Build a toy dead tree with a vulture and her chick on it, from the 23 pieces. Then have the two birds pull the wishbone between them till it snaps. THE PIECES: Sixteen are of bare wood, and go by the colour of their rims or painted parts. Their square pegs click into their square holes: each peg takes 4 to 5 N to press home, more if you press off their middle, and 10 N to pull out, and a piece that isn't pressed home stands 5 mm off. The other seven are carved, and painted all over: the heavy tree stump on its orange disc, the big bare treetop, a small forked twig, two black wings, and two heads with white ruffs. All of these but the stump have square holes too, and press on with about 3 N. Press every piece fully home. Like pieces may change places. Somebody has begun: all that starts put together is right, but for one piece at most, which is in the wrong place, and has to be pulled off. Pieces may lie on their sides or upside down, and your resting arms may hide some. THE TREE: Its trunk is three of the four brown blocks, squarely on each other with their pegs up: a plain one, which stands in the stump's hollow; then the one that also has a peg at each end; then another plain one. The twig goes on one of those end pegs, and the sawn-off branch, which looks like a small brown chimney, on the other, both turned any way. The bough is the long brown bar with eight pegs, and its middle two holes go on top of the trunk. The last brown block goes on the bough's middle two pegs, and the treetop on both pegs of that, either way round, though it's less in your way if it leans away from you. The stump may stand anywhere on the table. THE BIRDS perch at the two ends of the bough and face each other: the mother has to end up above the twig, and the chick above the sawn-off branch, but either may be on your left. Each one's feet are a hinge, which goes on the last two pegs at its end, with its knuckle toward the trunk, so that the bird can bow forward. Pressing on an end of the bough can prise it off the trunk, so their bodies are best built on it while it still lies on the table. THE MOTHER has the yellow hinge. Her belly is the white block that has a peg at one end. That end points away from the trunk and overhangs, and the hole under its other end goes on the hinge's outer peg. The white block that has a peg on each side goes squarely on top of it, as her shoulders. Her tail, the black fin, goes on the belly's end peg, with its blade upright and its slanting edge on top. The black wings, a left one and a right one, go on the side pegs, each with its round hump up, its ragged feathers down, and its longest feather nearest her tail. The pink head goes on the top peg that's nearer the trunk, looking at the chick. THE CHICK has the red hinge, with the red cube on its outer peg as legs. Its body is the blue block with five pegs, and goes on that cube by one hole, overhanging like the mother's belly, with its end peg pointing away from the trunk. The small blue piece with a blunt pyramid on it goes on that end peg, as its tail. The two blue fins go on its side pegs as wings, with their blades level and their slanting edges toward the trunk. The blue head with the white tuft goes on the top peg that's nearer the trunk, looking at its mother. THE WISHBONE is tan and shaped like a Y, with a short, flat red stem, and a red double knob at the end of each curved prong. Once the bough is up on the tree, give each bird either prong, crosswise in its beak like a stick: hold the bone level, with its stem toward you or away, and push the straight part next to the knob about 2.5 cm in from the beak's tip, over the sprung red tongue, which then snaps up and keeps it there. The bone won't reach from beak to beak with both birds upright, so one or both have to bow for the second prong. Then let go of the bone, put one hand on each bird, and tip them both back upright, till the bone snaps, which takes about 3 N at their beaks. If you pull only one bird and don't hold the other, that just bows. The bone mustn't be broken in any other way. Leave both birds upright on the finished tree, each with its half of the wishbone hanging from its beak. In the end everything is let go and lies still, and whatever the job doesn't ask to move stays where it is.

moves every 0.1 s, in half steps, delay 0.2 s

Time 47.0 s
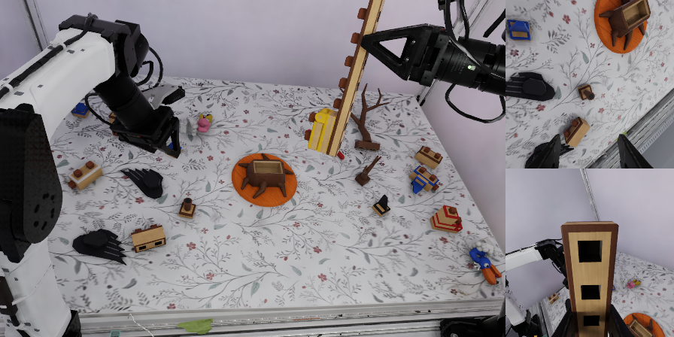C551 R541560363413515546548535580031 L474632364545589505581462455054

R421476516478482516490 L510400479530526466500
R421480516479482518490 L509402478532524465500
R420488514479482518490 L507400478533524467500
R419496512479482518490 L506398476535522468500
